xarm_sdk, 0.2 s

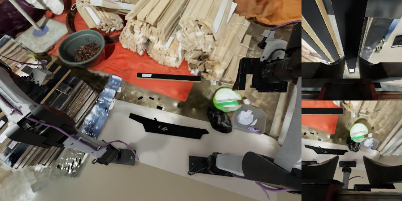R 276 -288 316, 45 -1 -89, -1 -100 0, 87. L 168 566 258, 5 19 -98, -34 -92 -20, 40. Camera 8 20 749, 40 9 -91, 10 -99 -5
right.set_servo_cartesian([276.5, -288.4, 315.7, 180.0, -26.6, -0.7])
right.set_gripper_position(850)
left.set_servo_cartesian([168.5, 566.5, 257.9, -168.5, 1.1, -20.3])
left.set_gripper_position(391)

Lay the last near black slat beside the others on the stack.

right.set_servo_cartesian([276.6, -288.4, 316.0, 180.0, -26.7, -0.7])
left.set_servo_cartesian([164.9, 567.3, 256.9, -169.2, 0.1, -20.7])
left.set_gripper_position(0)
